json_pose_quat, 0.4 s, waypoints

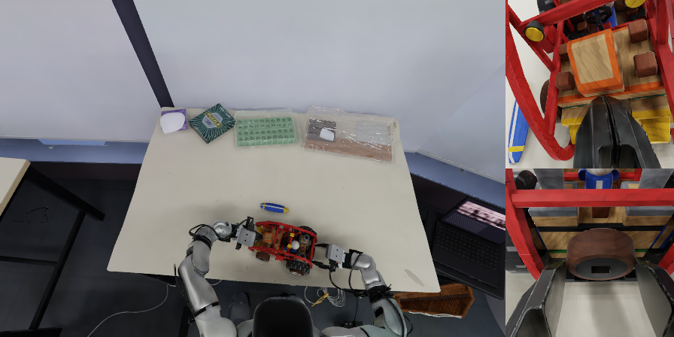R 261 -150 45, 24 84 -48, 96 -27 2, 51. L 311 45 62, 0 -84 -54, -90 23 -36, 0. Camera 71 60 1021, 48 2 -88, 4 -100 0
{"right": {"position": [0.261, -0.150, 0.045], "rotation": [0.302, -0.683, -0.524, -0.409], "gripper": 0.051}, "left": {"position": [0.311, 0.045, 0.062], "rotation": [0.256, 0.469, -0.740, 0.408], "gripper": 0.000}}

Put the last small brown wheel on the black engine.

{"right": {"position": [0.262, -0.148, 0.046], "rotation": [0.306, -0.684, -0.525, -0.403], "gripper": 0.038}}
